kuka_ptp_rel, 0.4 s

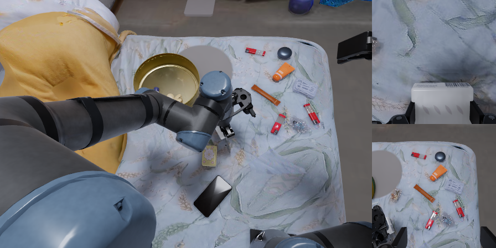R joints -72 -53 -110 -79 82 15, 371 -308 448, 50 1 -87, 2 -100 0, 88. L joints -112 -103 -127 -31 86 38, 395 -76 57, 12 -13 -98, -87 -50 -4, 65. Camera 52 -32 777, 43 12 -90, 12 -99 -7

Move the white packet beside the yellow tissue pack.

L: PTP_REL {A1 0.05, A2 -0.59, A3 -0.34, A4 1.15, A5 -0.07, A6 14.99}
L: GRIP(26.0)
